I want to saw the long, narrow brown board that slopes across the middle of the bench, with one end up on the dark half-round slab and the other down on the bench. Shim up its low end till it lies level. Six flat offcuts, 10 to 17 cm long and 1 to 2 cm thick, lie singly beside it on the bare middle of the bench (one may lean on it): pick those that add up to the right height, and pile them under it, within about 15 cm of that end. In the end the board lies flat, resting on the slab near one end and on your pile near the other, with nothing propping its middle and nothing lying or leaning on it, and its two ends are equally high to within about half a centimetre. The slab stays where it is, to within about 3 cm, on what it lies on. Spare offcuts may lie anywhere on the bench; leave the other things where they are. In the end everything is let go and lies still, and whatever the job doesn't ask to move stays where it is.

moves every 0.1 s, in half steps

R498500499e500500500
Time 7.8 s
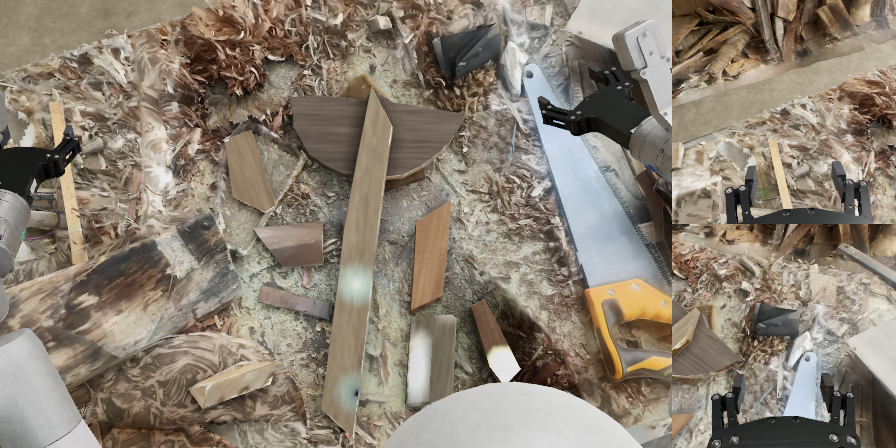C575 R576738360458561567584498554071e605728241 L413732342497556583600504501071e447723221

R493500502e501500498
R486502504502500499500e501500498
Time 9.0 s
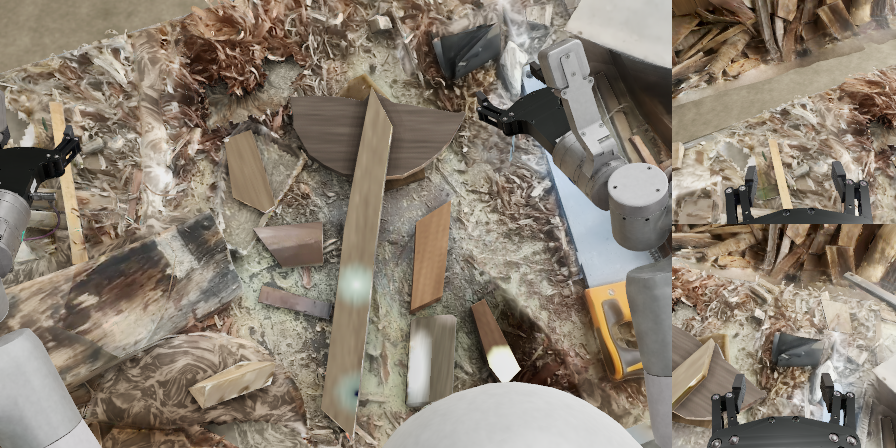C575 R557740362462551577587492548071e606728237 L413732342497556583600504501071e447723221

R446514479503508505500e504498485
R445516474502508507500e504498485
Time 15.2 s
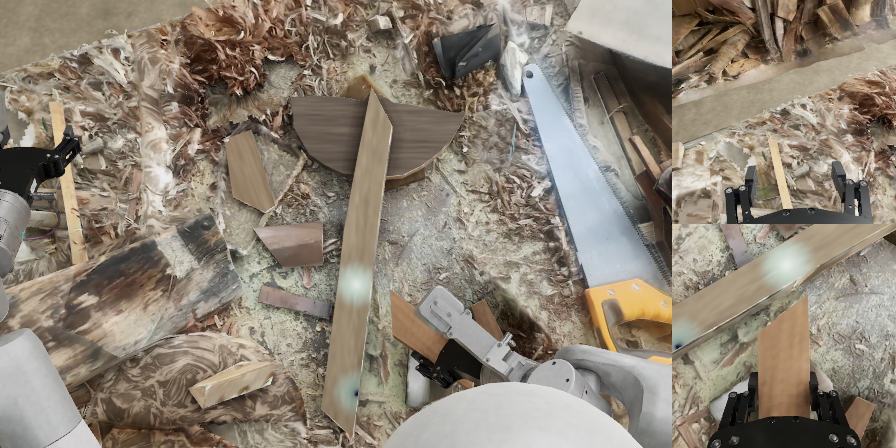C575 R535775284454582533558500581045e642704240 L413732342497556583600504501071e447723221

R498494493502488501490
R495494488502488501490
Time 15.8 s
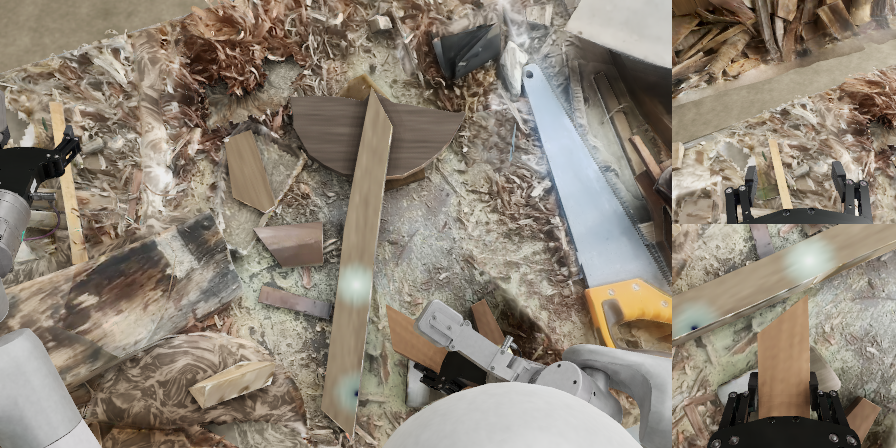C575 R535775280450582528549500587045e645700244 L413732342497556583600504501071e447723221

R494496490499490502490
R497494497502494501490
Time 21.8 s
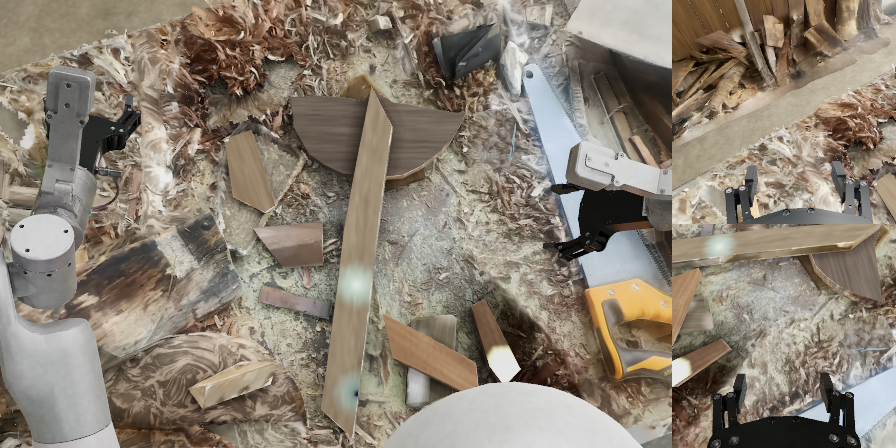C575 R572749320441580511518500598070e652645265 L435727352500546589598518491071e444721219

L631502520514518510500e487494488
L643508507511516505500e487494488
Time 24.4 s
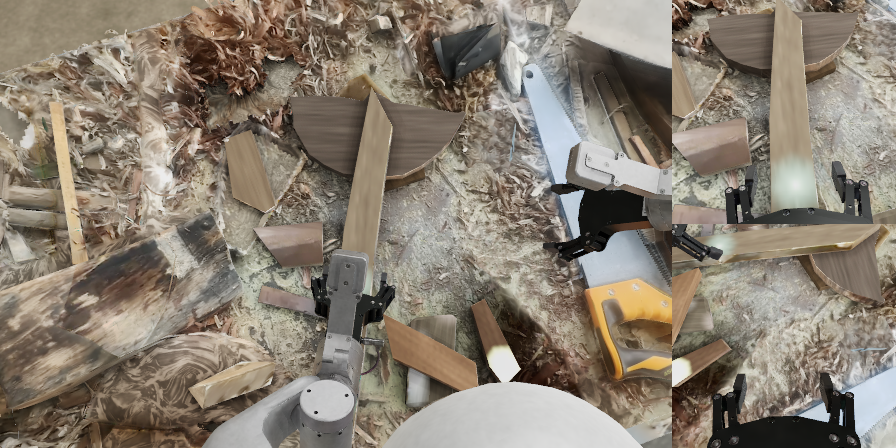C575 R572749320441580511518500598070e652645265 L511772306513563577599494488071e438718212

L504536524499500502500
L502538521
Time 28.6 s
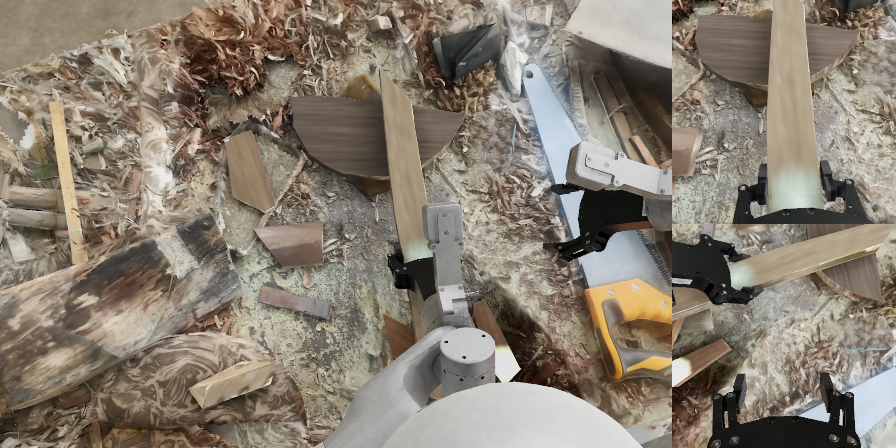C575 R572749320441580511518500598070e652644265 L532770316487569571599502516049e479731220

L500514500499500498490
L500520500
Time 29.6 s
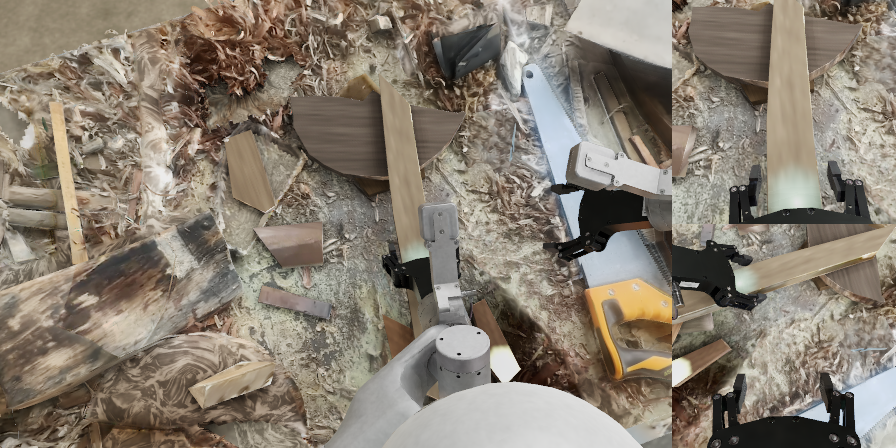C575 R572749320441580511518500598070e652644265 L532774316488570570599500516063e481731217

L499506496
L501506498
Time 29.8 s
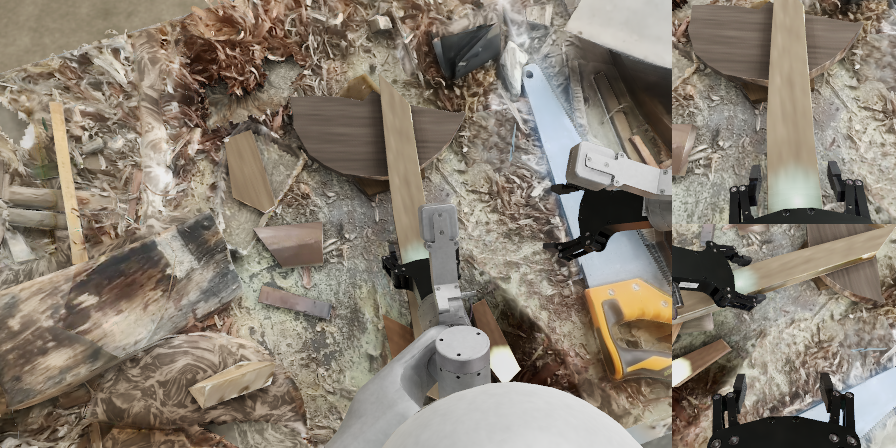C575 R572749320441580511518500598070e652644265 L532774316488570570599500516063e481731217

Re500498500 L501504498500500500508e496500507
L499470502500502500508
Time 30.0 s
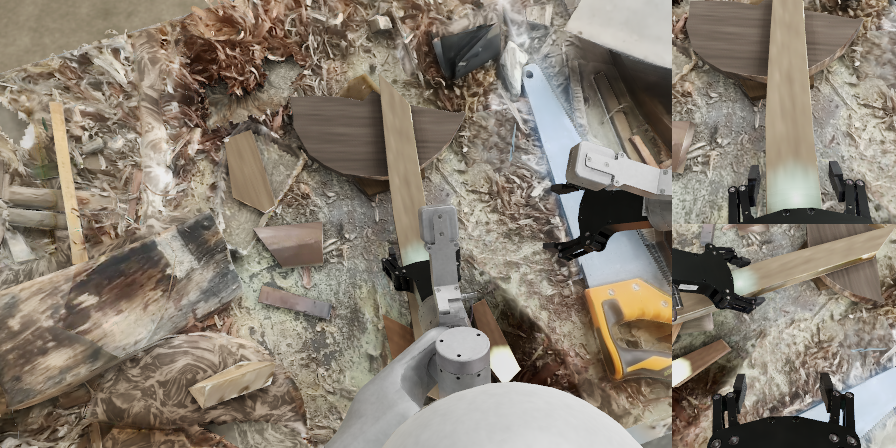C575 R572749320441580511518500598070e652644265 L533774315489571569599500516068e481731218

Re500500500 L496466505501502502505e493498510
L499448510502502499500
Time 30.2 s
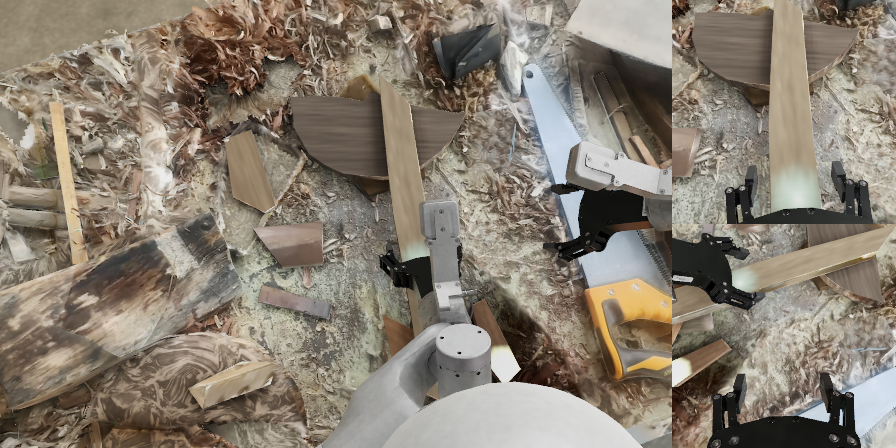C575 R572749320441580511518500598070e652644265 L532770316489571570599501515070e480731218

L478448498500514500500
L455442491500524500500
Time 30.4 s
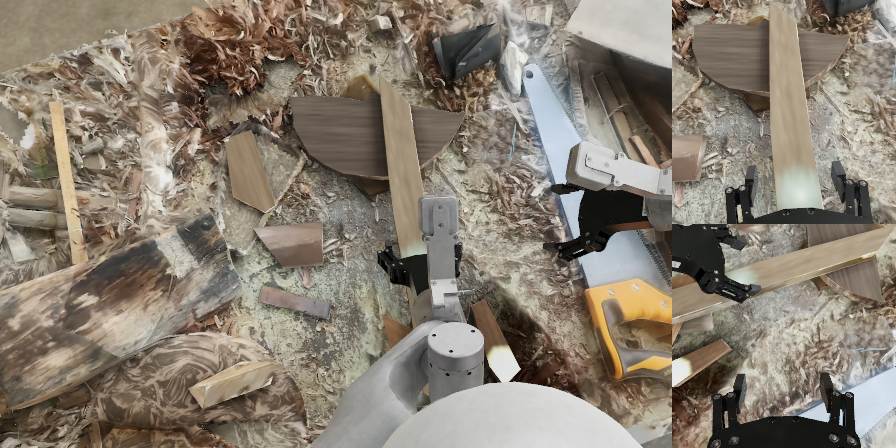C575 R572749320441580511518500598070e652644265 L530764315494571570600501508070e476731218

L434462483499530502500e417496462
L433470481500530500500e410488458
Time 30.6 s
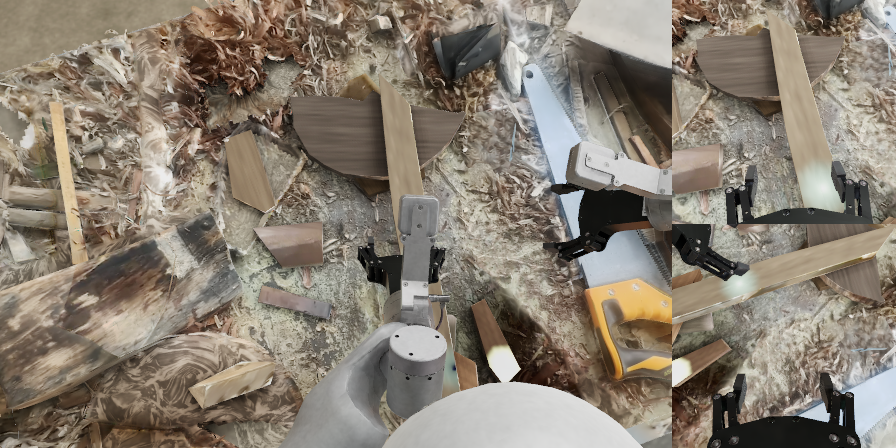C575 R572749320441580511518500598070e652644265 L524761313502571570600501496070e467730214

L451490482498516499500
L452488485498518499500
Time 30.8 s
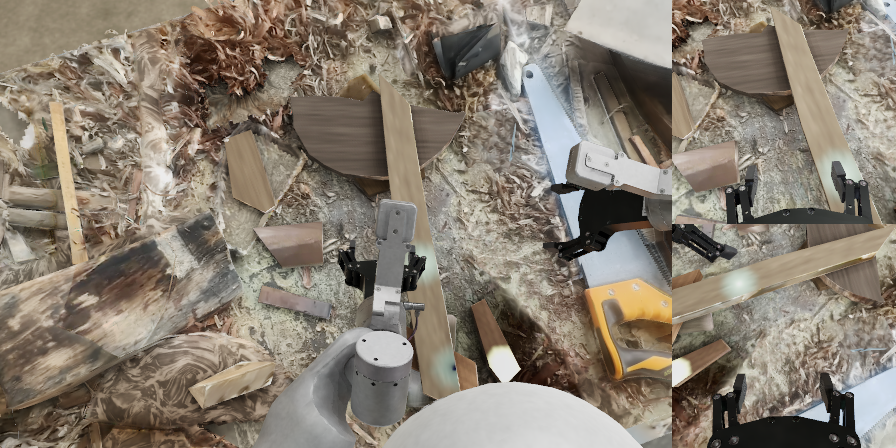C575 R572749320441580511518500598070e652644265 L520760311507572569599500490070e460728212

L448482479498528499500
L446482491501518502500
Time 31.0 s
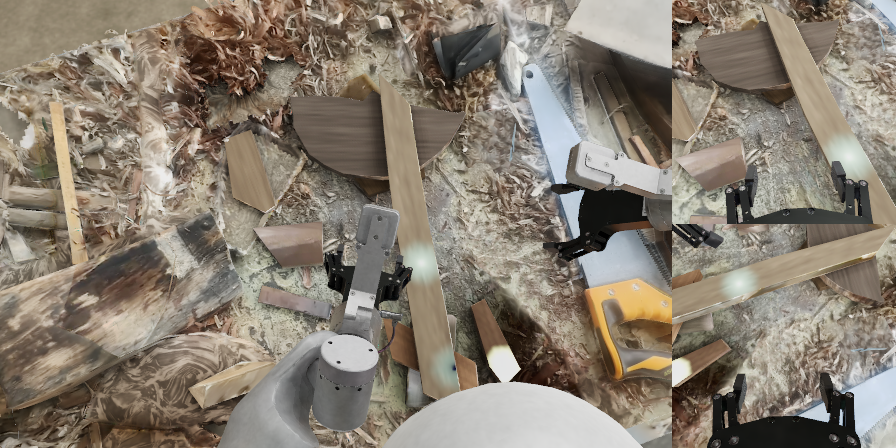C575 R572749320441580511518500598070e652644265 L514758309513573567598500481070e451725210

L455484491499516502500
L458486486498522499500
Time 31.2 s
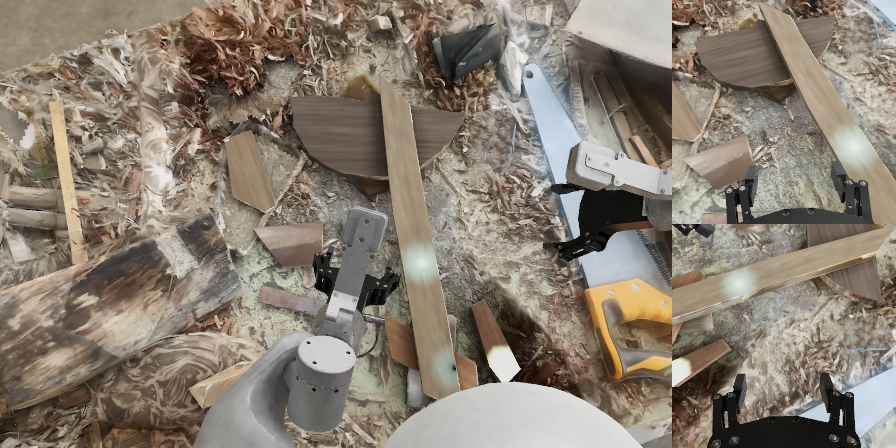C575 R572749320441580511518500598070e652644265 L511757308519573565596499474070e444722209

L449484490499520502500
L468490495501510502500
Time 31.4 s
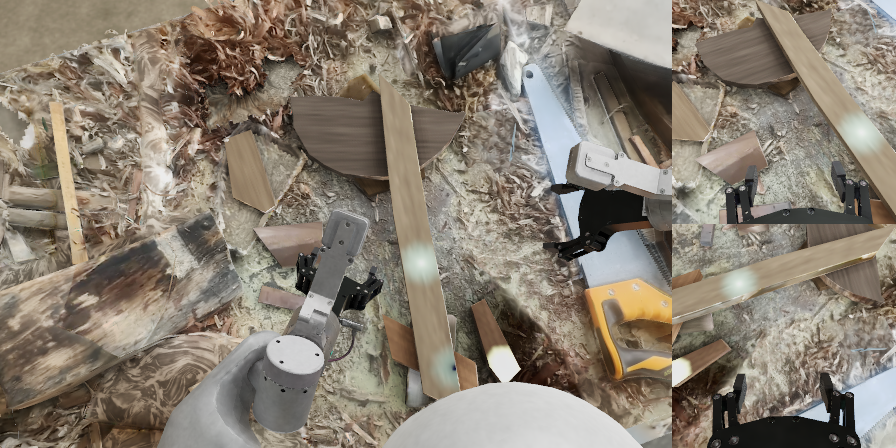C575 R572749320441580511518500598070e652644265 L507756307522574564595500468070e437718209

L476490497501508502500
L481492495500510500500e452462507
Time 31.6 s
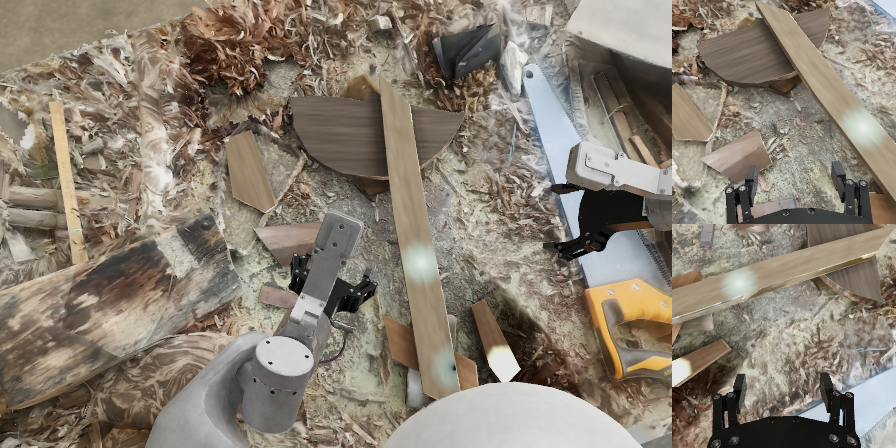C575 R572749320441580511518500598070e652644265 L505756306524574563594500465070e434715208

L474492495500510500500e452458507
L478492496499508502500
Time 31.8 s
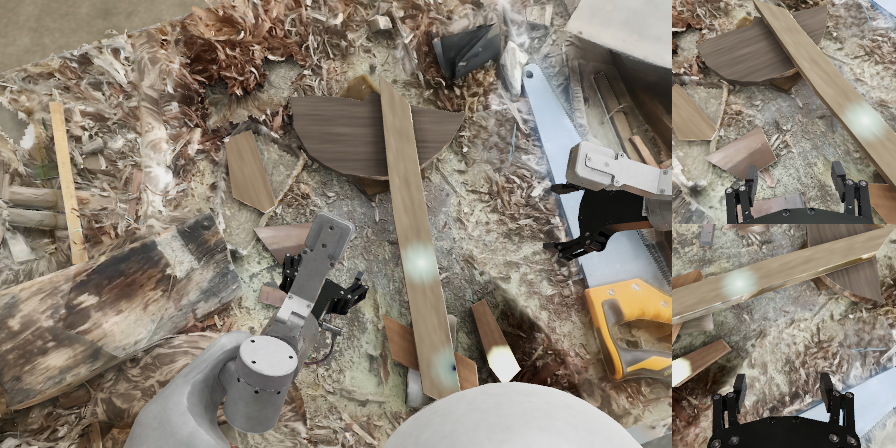C575 R572749320441580511518500598070e652644265 L503755305526574562592500461070e429711209

L484492498499506502500
L488492499500506500500
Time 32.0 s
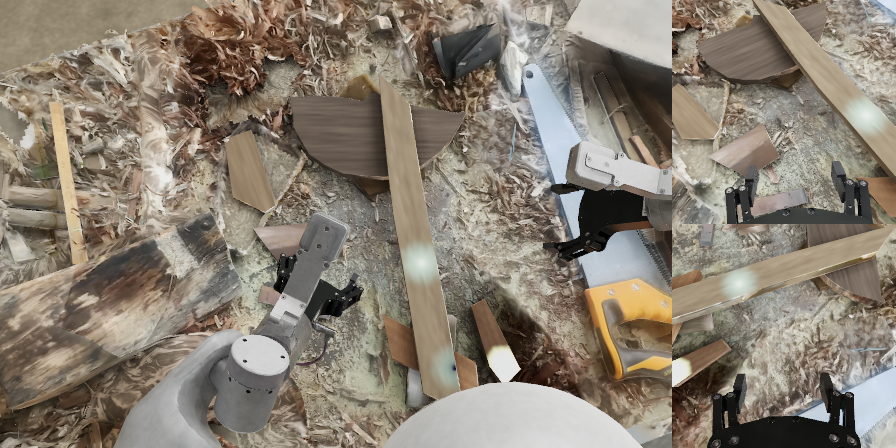C575 R572749320441580511518500598070e652644265 L501755304527574561591500459070e427709209

L484494498502506501500
L484494498502506501500
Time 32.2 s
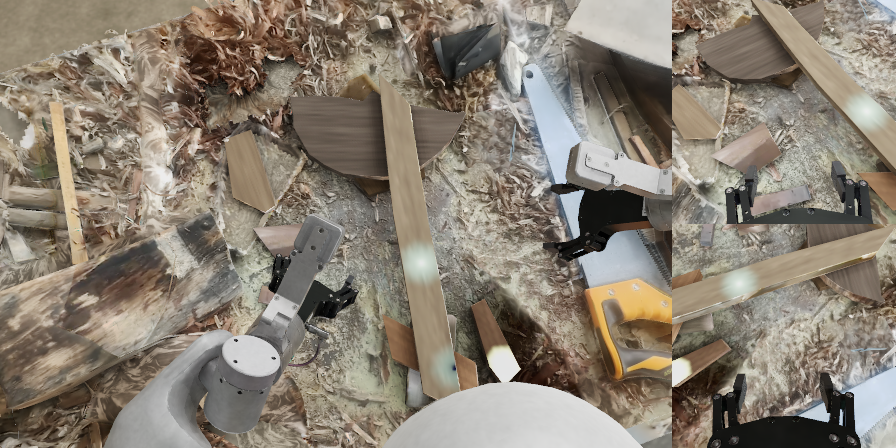C575 R572749320441580511518500598070e652644265 L500754304529574561590500457070e426707208

L488496499
L495496503e488486507
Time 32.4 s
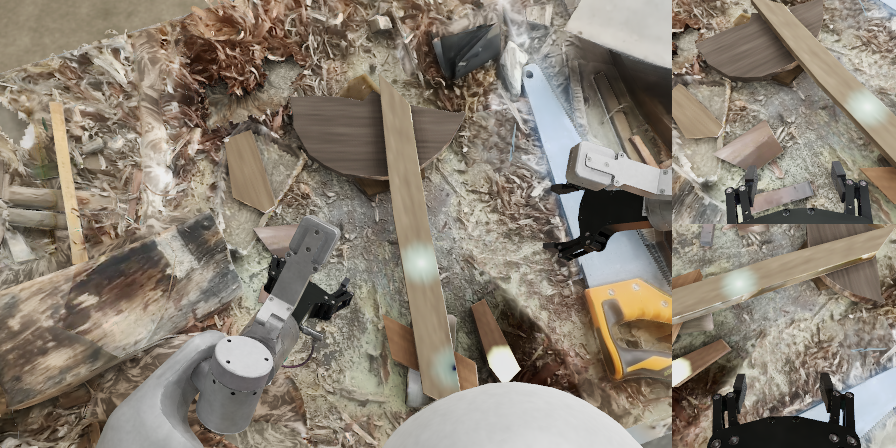C575 R572749320441580511518500598070e652644265 L499754304529574560590500456070e424706208

L499496504e492490508
hold
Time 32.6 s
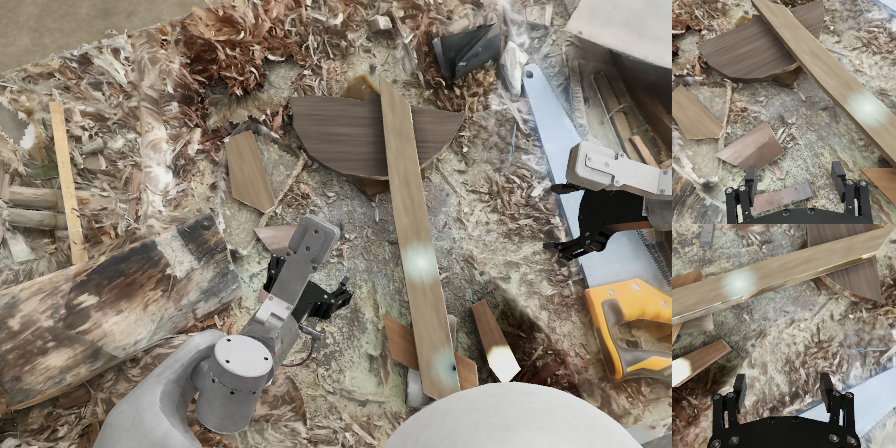C575 R572749320441580511518500598070e652644265 L499754304529574560590500456070e423705208

hold
hold
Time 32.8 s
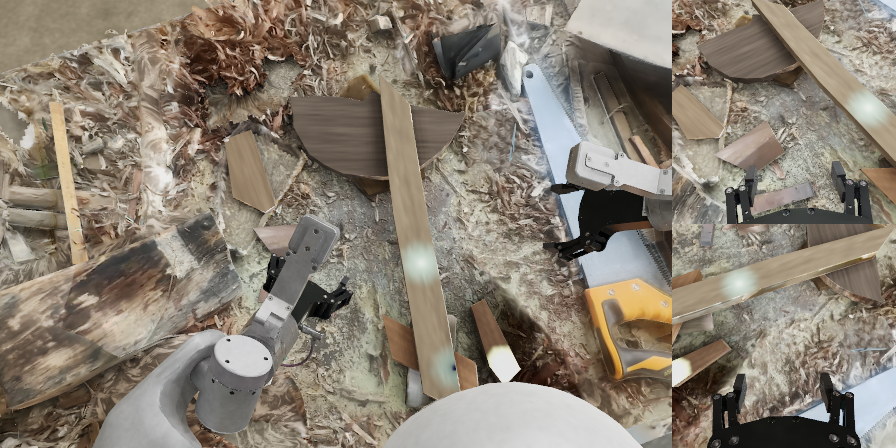C575 R572749320441580511518500598070e652644265 L499754304529574560590500456070e423705209

hold
hold
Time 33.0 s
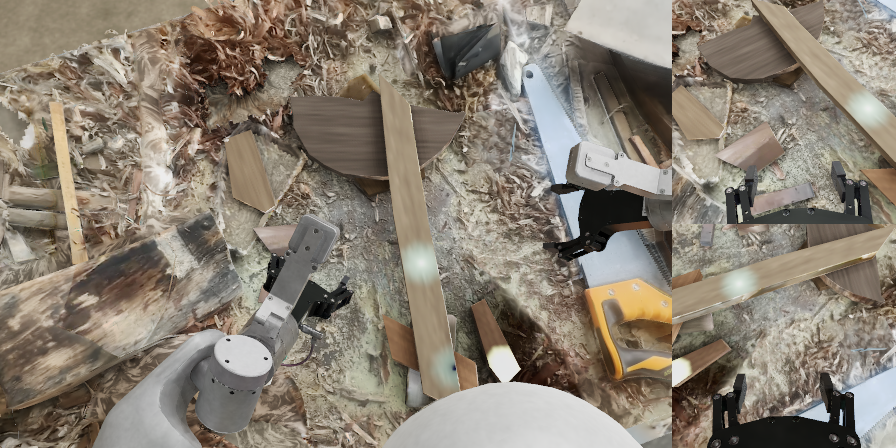C575 R572749320441580511518500598070e652644265 L499754304529574561590500456070e423705209

hold
hold
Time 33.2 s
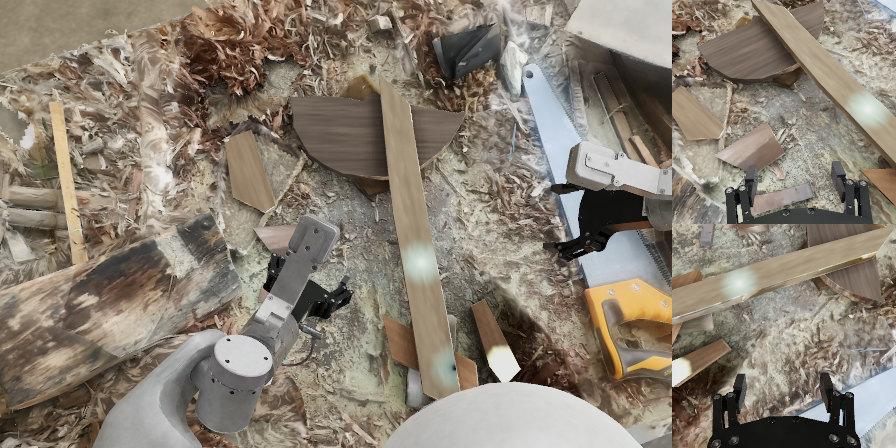C575 R572749320441580511518500598070e652644265 L499754304529574561590500456070e423705209

hold
hold
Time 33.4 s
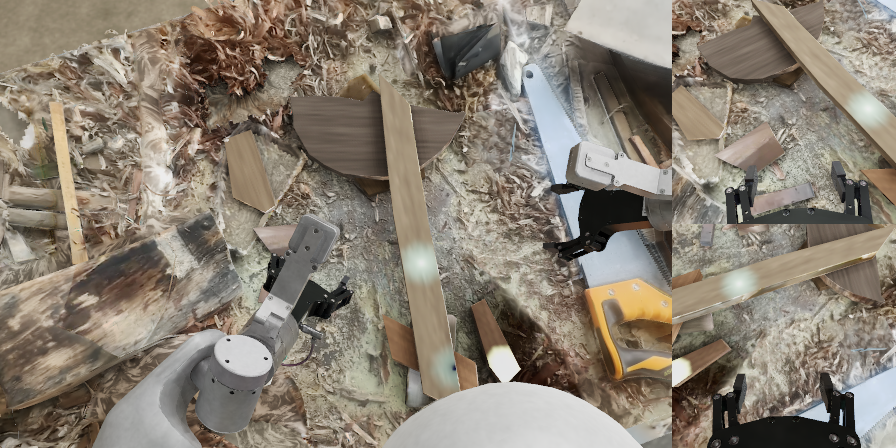C575 R572749320441580511518500598070e652644265 L499754304529574561590500456070e423705209

hold
hold
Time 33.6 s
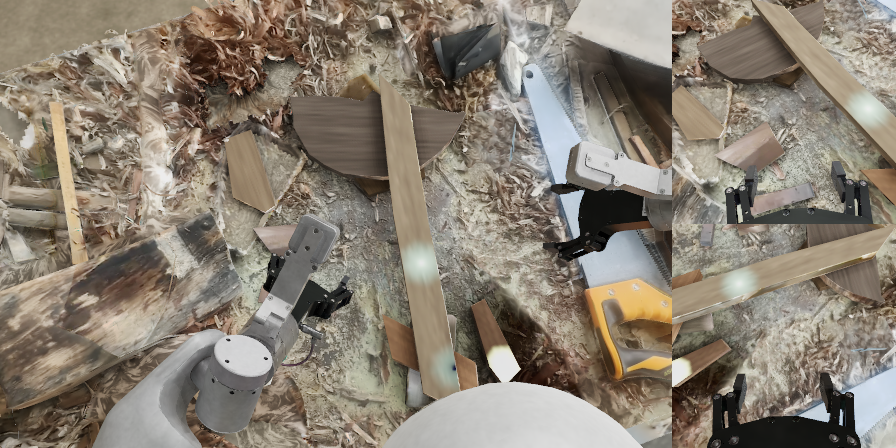C575 R572749320441580511518500598070e652644265 L499754304529574561590500456070e423705209

hold
hold
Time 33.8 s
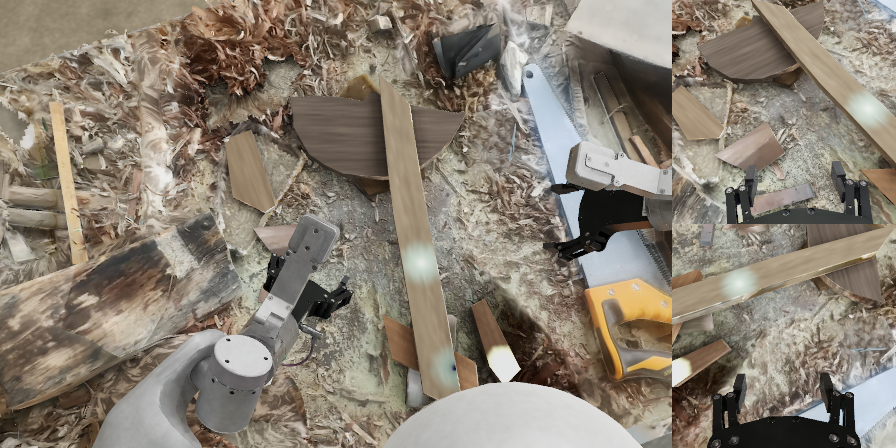C575 R572749320441580511518500598070e652644265 L499754304529574561590500456070e423705209

done
